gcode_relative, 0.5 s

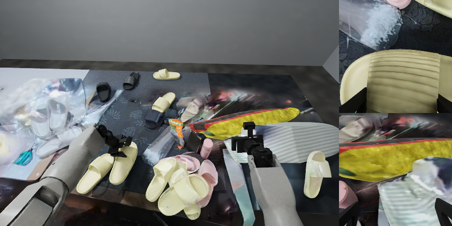R 605 -288 294, 80 -8 -59, 0 -99 13, 89. L 617 312 143, 0 -46 -89, -100 9 -5, 64. Base. Camera 159 59 989, 66 1 -75, 1 -100 -1

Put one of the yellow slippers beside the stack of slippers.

T2 G91 G1 X37.1 Y-12.9 Z18.4 A0.2 B-0.2 C20.3 S57.1
